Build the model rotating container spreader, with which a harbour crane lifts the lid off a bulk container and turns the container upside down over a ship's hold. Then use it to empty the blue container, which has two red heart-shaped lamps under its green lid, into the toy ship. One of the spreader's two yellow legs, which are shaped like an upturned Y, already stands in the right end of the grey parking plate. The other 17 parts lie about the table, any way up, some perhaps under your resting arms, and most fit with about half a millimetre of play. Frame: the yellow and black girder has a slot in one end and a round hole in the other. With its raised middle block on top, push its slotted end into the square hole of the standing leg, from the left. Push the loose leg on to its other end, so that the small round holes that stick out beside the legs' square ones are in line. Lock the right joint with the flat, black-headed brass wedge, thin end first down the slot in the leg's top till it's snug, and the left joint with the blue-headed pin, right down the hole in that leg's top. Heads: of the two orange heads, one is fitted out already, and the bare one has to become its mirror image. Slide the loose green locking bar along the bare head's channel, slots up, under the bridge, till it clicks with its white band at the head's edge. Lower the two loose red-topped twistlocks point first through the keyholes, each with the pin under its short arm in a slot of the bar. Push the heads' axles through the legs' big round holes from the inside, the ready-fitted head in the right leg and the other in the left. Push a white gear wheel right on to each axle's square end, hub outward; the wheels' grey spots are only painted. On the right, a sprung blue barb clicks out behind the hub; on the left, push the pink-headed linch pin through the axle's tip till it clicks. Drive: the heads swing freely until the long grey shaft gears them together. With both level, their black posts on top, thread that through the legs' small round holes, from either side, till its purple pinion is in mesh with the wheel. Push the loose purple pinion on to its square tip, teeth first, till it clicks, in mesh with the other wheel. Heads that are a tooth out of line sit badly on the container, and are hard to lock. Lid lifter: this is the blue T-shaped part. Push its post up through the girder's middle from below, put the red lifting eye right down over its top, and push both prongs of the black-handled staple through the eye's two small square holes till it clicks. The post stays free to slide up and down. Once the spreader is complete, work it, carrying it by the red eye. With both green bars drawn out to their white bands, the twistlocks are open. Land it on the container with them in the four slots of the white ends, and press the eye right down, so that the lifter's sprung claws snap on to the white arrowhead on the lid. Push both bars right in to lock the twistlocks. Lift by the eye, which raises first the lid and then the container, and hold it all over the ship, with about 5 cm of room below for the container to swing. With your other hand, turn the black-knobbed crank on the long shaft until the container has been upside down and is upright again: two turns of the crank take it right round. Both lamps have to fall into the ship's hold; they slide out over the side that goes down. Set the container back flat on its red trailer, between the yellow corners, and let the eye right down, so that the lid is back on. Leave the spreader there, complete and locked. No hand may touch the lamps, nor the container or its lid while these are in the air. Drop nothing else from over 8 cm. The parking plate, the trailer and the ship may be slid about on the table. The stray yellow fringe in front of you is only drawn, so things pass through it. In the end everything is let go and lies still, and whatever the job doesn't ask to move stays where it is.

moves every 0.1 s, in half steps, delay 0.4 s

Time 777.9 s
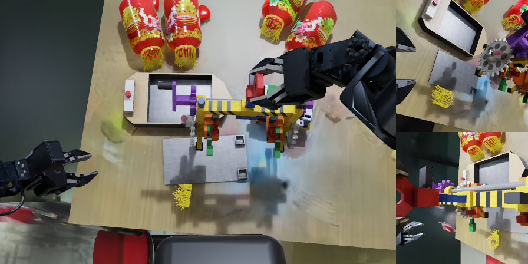C577 R522676315429571504497502400050e617645256 L434721284562574525537500407036e369629209

R521498512
R521502512500506500490
R525502515
R530504519
R530506519498506498490
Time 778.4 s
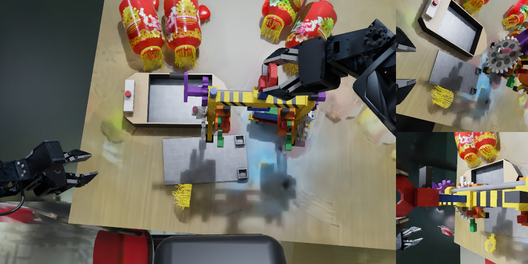C577 R528675319430571506494503400050e618645254 L434721284562574525537500407036e369629209

R530504519498506498490
R530504519
R530502519500504500490
R521504512
R520508510500504498490
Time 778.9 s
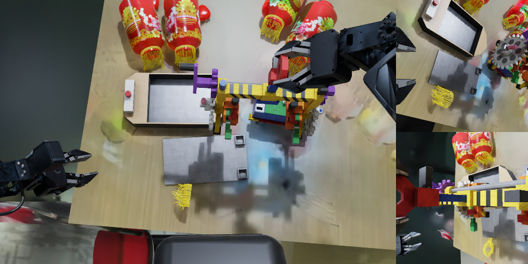C577 R533674323430571508491503400050e619645253 L434721284562574525537500407036e369629209

R523512514498504498490
R530514517
R530514517498506500490
R530514517500506500490
R530516517500506498490
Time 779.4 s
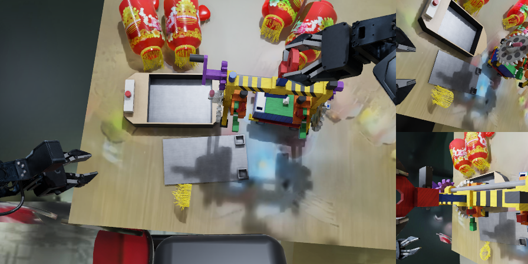C577 R537674326430571510490503401050e620644252 L434721284562574525537500407036e369629209

R527516515
R525520513
R525522512498504500490
R525526512498506500490
R527526513
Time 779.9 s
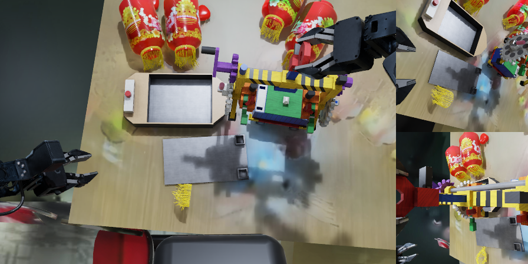C577 R544676331431571512487504401050e620645251 L434721284562574525537500407036e369629209

R525526513
R525526512496504499490
R520528508
R516532507
R513534506498502500490
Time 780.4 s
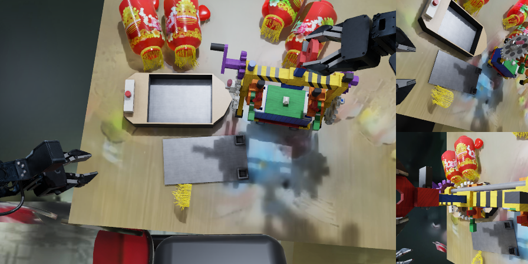C577 R549680334431571514485504401050e621646250 L434721284562574525537500407036e369629209

R513536506
R511526502
R508526500
R504526499
R506532499
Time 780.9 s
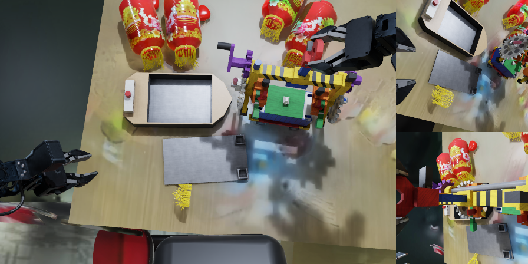C577 R553685337431571514483503401050e621648250 L434721284562574525537500407036e369629209

R506530499
R506528499
R504524499
R504522499
R502520500
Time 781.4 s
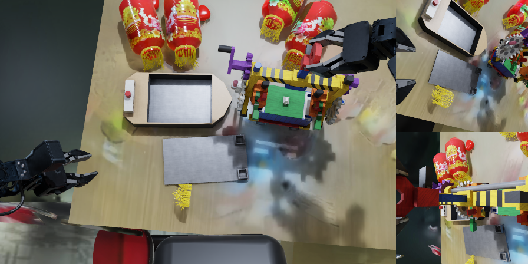C577 R553691337431571514483503401050e621650250 L434721284562574525537500407036e369629209

R502520498
R502518498
R504516497
R504516499
R502516500
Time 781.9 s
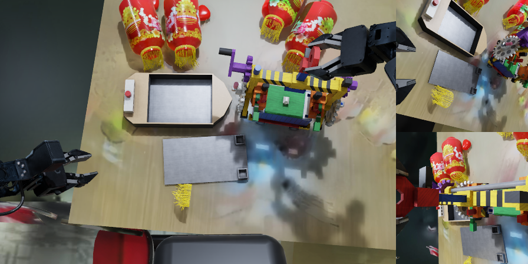C577 R554695337431571514483503402050e621651250 L434721284562574525537500407036e369629209

R502514498
R502514498
R502512498
R504514497
R502512500
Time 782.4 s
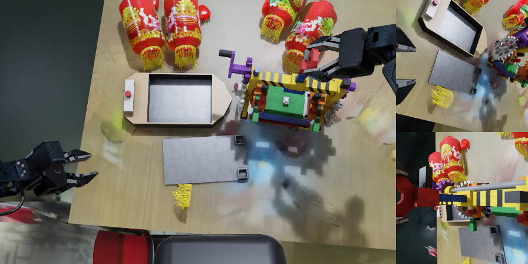C577 R554697337431571514483503402050e621652250 L434721284562574525537500407036e369629209

R504514499
R502512498
R502512498
R502512498
R502514498
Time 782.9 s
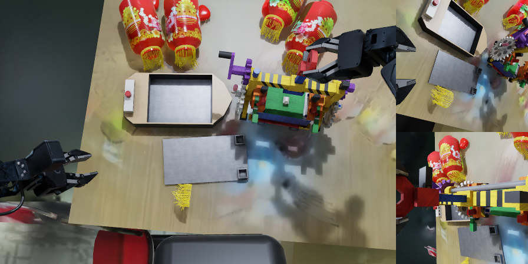C577 R554699337431571514483503402050e621652250 L434721284562574525537500407036e369629209

R502514498
R502512498
R502508500
R502506500
R502506498
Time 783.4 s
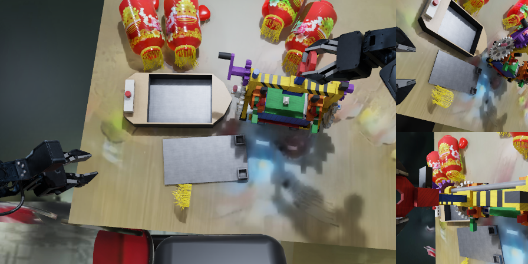C577 R554700337431571514483503402050e620653250 L434721284562574525537500407036e369629209

R502506498
R502506498
R502506498
R502506498
R502506498
R502504498
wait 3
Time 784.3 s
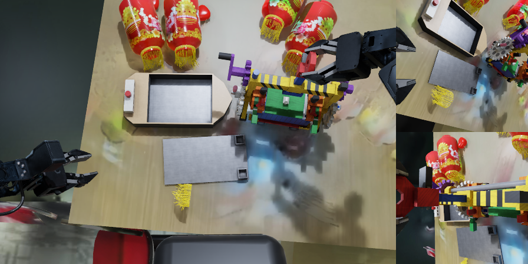C577 R554701337431571514483503402050e620653250 L434721284562574525537500407036e369629209

R502506500500502500490
R502510500
R502512498
R500510498
R500510500
R500512500
R500512502
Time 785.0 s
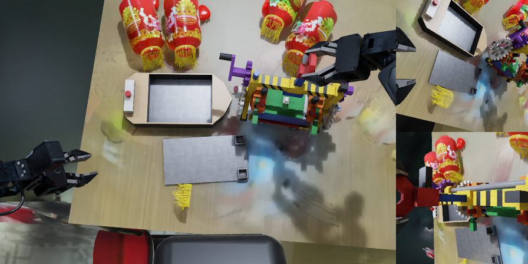C577 R554703337431571515482503402050e621653249 L434721284562574525537500407036e369629209

R500512500
R500512500
R500512500
R498512502
R498512502
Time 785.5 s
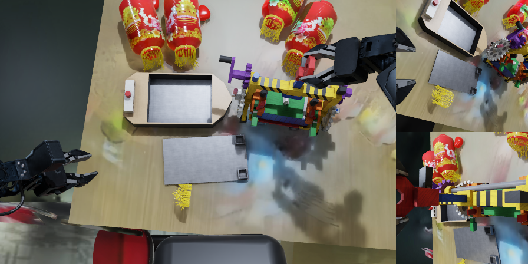C577 R554705337431571515482502402050e621654249 L434721284562574525537500407036e369629209

R498508500
R500506500
R500508500
R500508500
R500508500
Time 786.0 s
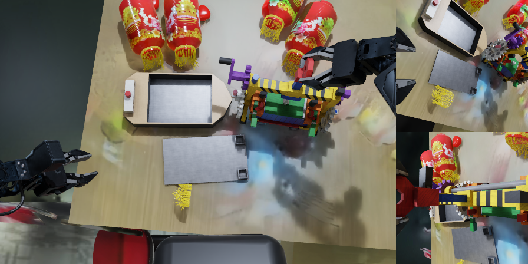C577 R554708337431571515482502402050e620655249 L434721284562574525537500407036e369629209

R500510500
R500512500
R500512500
R502514498
R502516498
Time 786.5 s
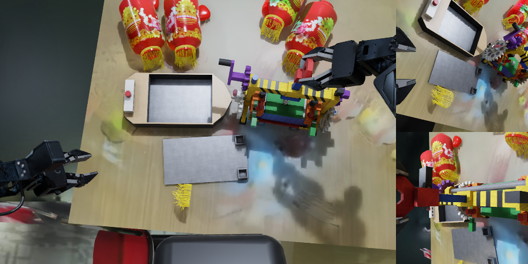C577 R554709337431571515482503402050e620655249 L434721284562574525537500407036e369629209

R504518497
R504518497
R503518495
R501520496
R503520495
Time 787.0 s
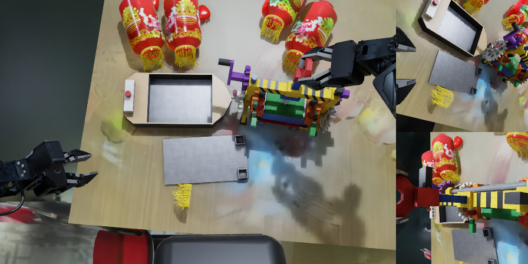C577 R554709337430570515482504402050e620656249 L434721284562574525537500407036e369629209

R503518495
R504516497
R504514497
R501514496
R501514496
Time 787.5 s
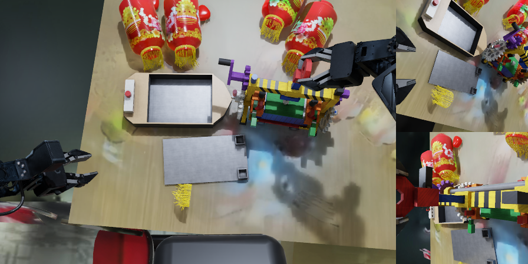C577 R554710337430570515482504402050e620656249 L434721284562574525537500407036e369629209

R503514495
R503514495
R503514495
R503514495
R503514495
R502510498
R500506498
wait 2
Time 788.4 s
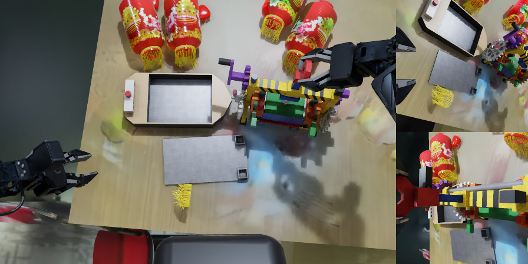C577 R554711337431571515482503402050e620656249 L434721284562574525537500407036e369629209

hold
R500512498
R500520498
R500524498
R502522500
R500520500
R500518500
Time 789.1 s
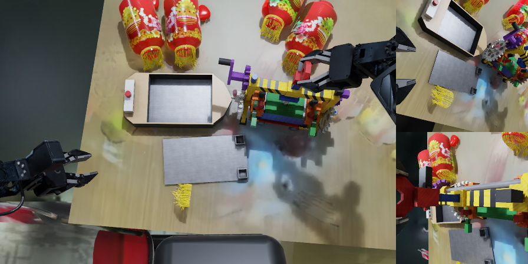C577 R554713337431571515482503402050e620657249 L434721284562574525537500407036e369629209

R500516500
R502510500
R500510500
R500512500
R500510500
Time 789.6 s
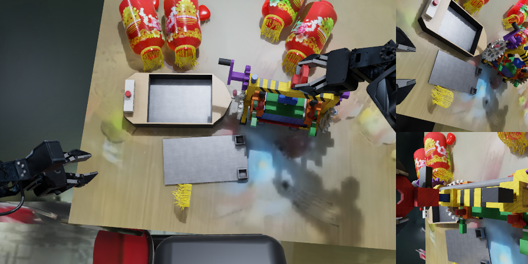C577 R554718337431571515482503402050e619659250 L434721284562574525537500407036e369629209

R500508500
R500508500
R500508500
R500508500
R500510500
